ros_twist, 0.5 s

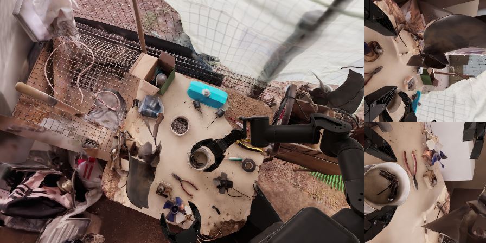R 361 64 58, -6 85 -53, 100 7 -1, 98. L 264 232 191, 96 -12 -26, -12 -99 0, 108. Camera 344 137 1088, 21 -11 -97, -50 -86 -1

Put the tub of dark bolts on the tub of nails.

right_twist: {linear: {x: 0.001, y: 0.001, z: 0.062}, angular: {x: 0.00, y: 0.00, z: 0.00}}
right_gripper: {position: 0.075}
left_twist: {linear: {x: 0.000, y: 0.000, z: 0.000}, angular: {x: 0.00, y: 0.00, z: 0.00}}
left_gripper: {position: 0.108}
